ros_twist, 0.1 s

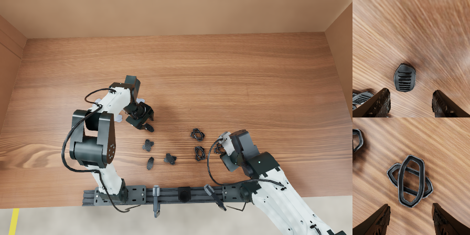R 148 -178 43, 28 19 -94, 56 -83 -1, 46. L 292 151 32, -19 -29 -94, 80 -61 2, 38. Camera 19 0 903, 32 3 -95, -2 -100 -4

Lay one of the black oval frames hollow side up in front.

right_twist: {linear: {x: 0.000, y: 0.000, z: 0.000}, angular: {x: 0.00, y: 0.00, z: 0.00}}
right_gripper: {position: 0.045}
left_twist: {linear: {x: 0.000, y: 0.000, z: 0.000}, angular: {x: 0.01, y: 0.00, z: 0.02}}
left_gripper: {position: 0.036}
